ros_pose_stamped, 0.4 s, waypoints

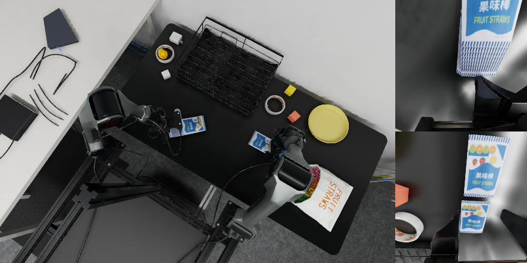R 347 -316 41, -1 0 -100, -100 -3 1, 84. L 191 139 18, 5 -6 -100, -79 -61 0, 0. Camera 54 -104 1081, 18 11 -98, 48 -88 0
right_pose: {position: {x: 0.3470, y: -0.3162, z: 0.0415}, orientation: {x: 0.718, y: -0.696, z: -0.005, w: 0.004}}
right_gripper: {position: 0.0839}
left_pose: {position: {x: 0.1907, y: 0.1395, z: 0.0175}, orientation: {x: 0.896, y: -0.442, z: 0.036, w: 0.016}}
left_gripper: {position: 0.0000}

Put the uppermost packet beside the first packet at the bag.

right_pose: {position: {x: 0.2927, y: -0.1634, z: 0.0577}, orientation: {x: 0.821, y: -0.570, z: -0.009, w: 0.012}}
right_gripper: {position: 0.0840}
left_pose: {position: {x: 0.1924, y: 0.1381, z: 0.0155}, orientation: {x: 0.896, y: -0.442, z: 0.037, w: 0.016}}
